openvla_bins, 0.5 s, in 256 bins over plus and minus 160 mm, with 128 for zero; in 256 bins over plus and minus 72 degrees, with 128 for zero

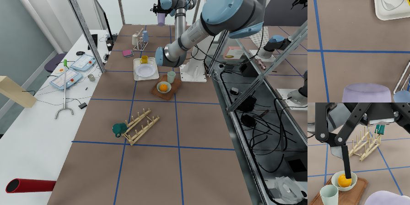R 109 -823 1139, -14 99 -6, -99 -14 10, 5. L 69 -782 1083, -1 6 100, -100 -4 0, 88. Camera 914, -1 -57 -82

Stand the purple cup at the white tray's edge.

128 128 128 128 128 128 0 125 142 78 128 128 128 255
